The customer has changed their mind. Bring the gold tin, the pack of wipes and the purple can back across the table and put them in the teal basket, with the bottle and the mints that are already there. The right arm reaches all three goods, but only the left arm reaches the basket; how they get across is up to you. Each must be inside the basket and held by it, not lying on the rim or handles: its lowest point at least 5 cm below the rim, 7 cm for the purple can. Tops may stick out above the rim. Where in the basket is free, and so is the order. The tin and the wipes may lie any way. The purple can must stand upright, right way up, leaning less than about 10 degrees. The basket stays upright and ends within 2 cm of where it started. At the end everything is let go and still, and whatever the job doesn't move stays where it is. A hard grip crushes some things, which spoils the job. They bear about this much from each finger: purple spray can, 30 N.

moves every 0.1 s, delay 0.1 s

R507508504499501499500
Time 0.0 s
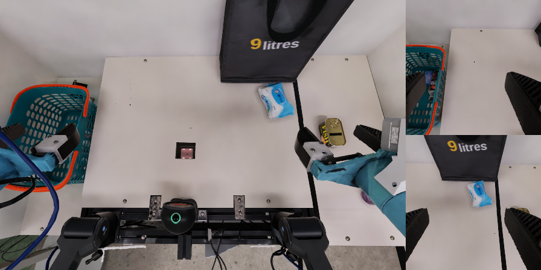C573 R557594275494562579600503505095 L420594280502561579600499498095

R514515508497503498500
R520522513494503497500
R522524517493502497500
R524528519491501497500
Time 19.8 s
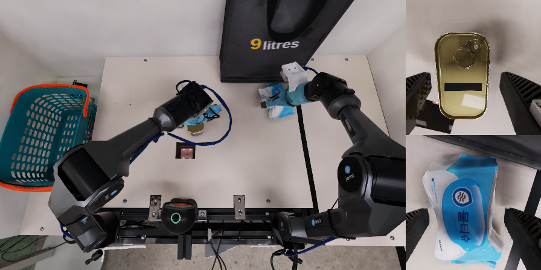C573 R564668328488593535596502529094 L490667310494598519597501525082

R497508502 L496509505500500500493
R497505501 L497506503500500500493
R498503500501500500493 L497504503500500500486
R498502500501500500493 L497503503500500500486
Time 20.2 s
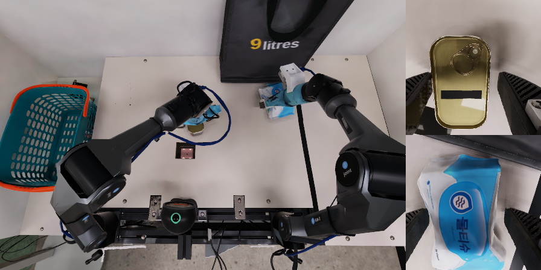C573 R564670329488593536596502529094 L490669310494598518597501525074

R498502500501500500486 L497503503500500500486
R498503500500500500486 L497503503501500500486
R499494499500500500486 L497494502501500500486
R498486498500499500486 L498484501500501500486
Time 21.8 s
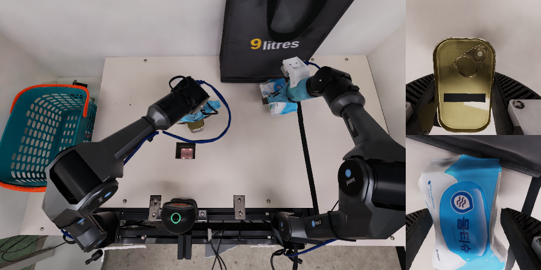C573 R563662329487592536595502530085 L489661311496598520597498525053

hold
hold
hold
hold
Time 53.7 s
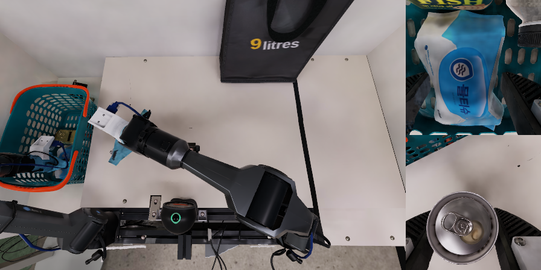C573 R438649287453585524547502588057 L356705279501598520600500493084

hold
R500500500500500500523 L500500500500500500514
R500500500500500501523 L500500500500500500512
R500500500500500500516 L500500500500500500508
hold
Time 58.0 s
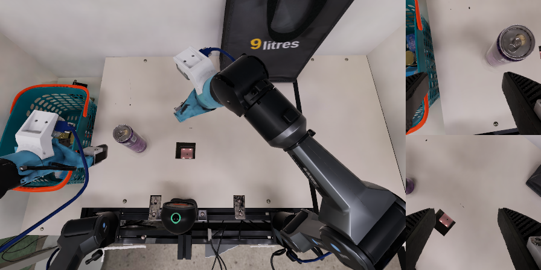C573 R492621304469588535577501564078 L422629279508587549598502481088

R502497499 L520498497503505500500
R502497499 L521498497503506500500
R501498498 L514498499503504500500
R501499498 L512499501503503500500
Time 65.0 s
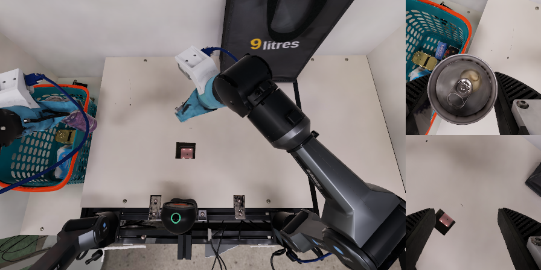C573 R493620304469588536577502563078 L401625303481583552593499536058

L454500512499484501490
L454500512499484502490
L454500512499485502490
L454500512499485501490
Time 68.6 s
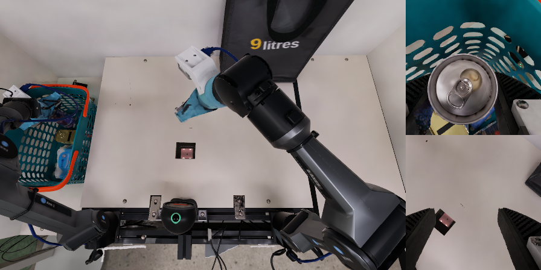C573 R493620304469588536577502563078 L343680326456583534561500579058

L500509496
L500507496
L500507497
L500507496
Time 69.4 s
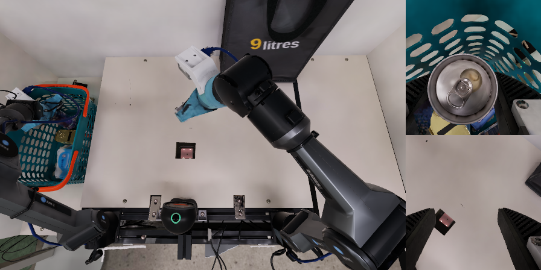C573 R493620304469588536577502563078 L343683325456584533562501579058

hold
hold
L501500500500500500522
L501500500500500500522
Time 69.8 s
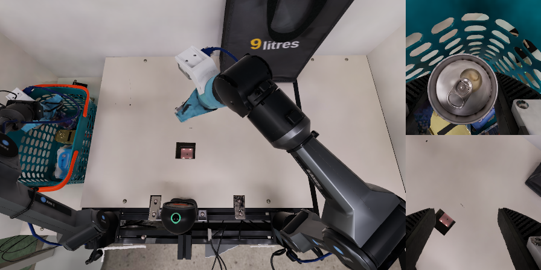C573 R493620304469588536577502563078 L343683325456584533562501578060

L500500500500500500516
hold
hold
hold
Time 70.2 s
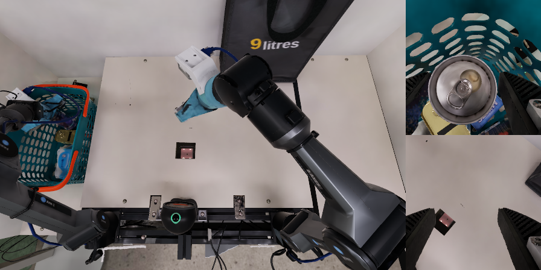C573 R493620304469588536577502563078 L343683325456584533562501578078

hold
L502490499
L504480497
L507464495
L509452492
L512446488
L515444486
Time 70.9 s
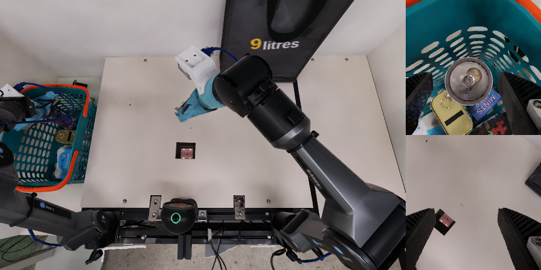C573 R493620304469588536577502563078 L344672323456583533562501579078

L516446486
L516450486
L515456488
L514461489
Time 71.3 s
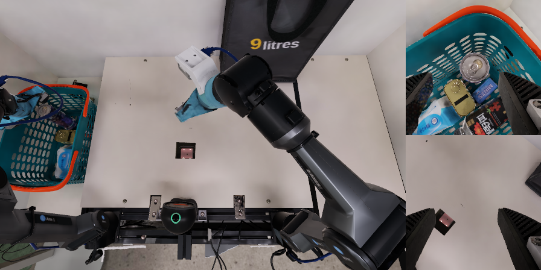C573 R493620304469588536577502563078 L347656317456583533561502579078

L510474494
L507485499
L505492502
L505495503
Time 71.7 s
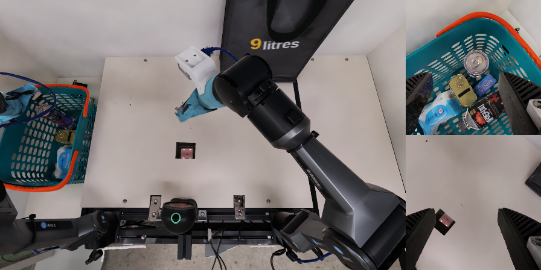C573 R493620304469588536577502563078 L349649315456584532561502579078

L504495503
L504494503
L503495503
L502496502
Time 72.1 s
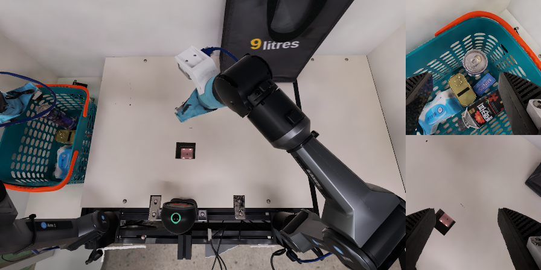C573 R493620304469588536577502563078 L350648315456584533562501579078

L501498501
hold
hold
hold
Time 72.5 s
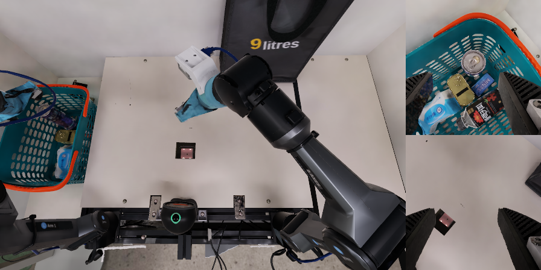C573 R493620304469588536577502563078 L350648316456584533562501579078

hold
hold
hold
hold
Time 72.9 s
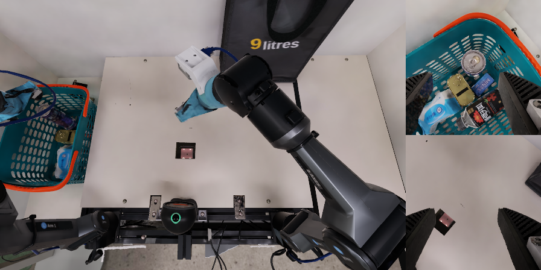C573 R493620304469588536577502563078 L350648316456584533562501579078

hold
hold
hold
hold
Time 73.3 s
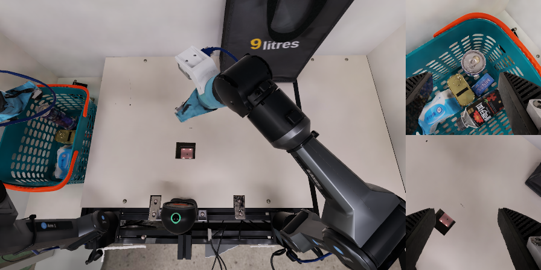C573 R493620304469588536577502563078 L350648316456584533562501579078

hold
hold
hold
hold
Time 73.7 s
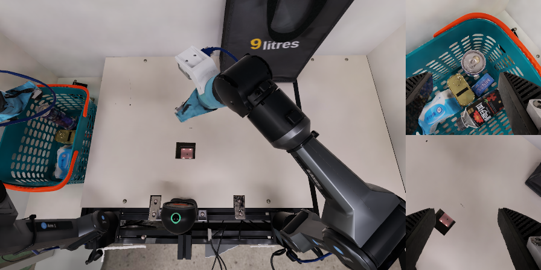C573 R493620304469588536577502563078 L350648316456584533562501579078

done
